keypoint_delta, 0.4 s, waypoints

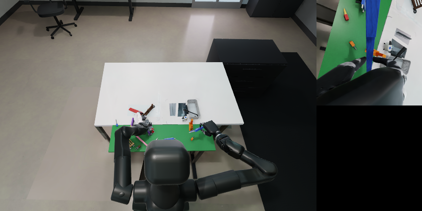R 310 1027 492, -33 89 32, -30 -42 85, 12, tips 3 95 165, 2 129 183, -10 96 122, -27 101 119, -48 106 117. L -117 1200 710, 48 60 64, -80 0 60, 18, tips -4 105 163, -3 144 171, 7 110 114, 24 113 115, 42 111 114. Camera 1249, 1 83 56, 100 -1 0

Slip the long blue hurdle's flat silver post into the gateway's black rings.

R500500500496495510503505490t500500500i500500500 L497468498496501503506501495t500501500i500499500
